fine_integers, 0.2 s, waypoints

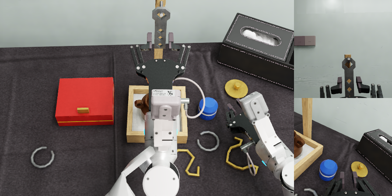R 576 -199 82, 90 31 -32, 40 -87 29, 17. L 561 -9 332, 92 0 39, 0 -100 1, 32. Camera 89 13 838, 56 0 -83, 1 -100 0
57597,-19907,8164,-24134,-7986,-18235,1748,56053,-872,33166,17319,123,26169,3174

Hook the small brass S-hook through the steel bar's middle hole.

54479,-16584,7803,-26176,-8903,-14168,1729,53003,-219,30670,17984,-1080,25228,3245
